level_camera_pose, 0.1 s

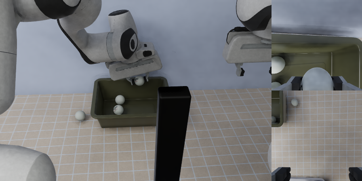R 327 380 584, 0 100 -3, 100 0 6, 78. L 14 584 831, 25 97 1, 97 -25 6, 39. Camera 706, 0 61 79, 100 0 0
R582595396500600497600500506078 L503646458525597501597475506039

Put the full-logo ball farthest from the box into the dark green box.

L505653458525597501597475506038
